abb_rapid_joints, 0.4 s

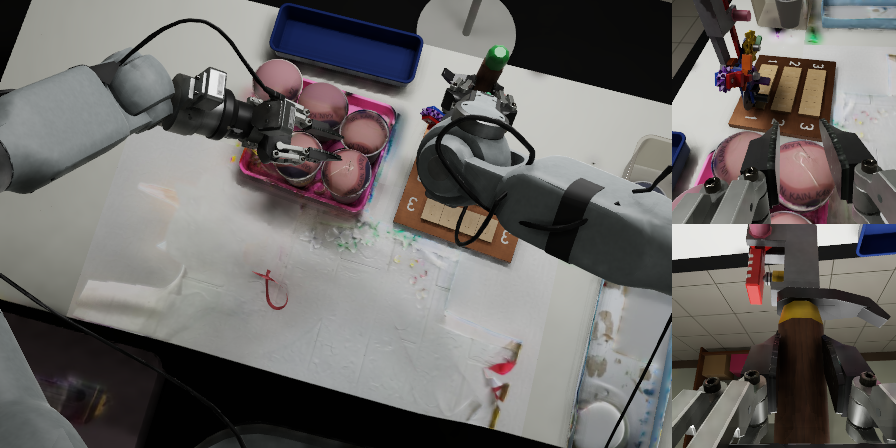R joints 14 69 -79 86 -55 -7 -63, 619 -39 261, 68 -4 -73, 9 100 2, 28. L joints -3 -43 83 -64 -61 -25 43, 495 137 203, 15 -82 -55, -98 -18 0, 26. Camera 142 42 1317, 22 6 -97, 26 -97 0
T_ROB_R: MoveAbsJ [14.3,69.3,-79.1,85.9,-55.4,-6.7,-62.8], vmax, fine, tool0;
T_ROB_R: g_MoveTo 27.8;
T_ROB_L: MoveAbsJ [-3.4,-43.2,83.1,-64.0,-61.4,-25.1,43.0], vmax, fine, tool0;
T_ROB_L: g_MoveTo 26.1;

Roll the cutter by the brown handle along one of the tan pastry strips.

T_ROB_R: MoveAbsJ [14.9,64.5,-80.4,89.2,-55.8,-5.9,-61.9], vmax, fine, tool0;
T_ROB_R: g_MoveTo 0.0;
T_ROB_L: g_MoveTo 27.2;
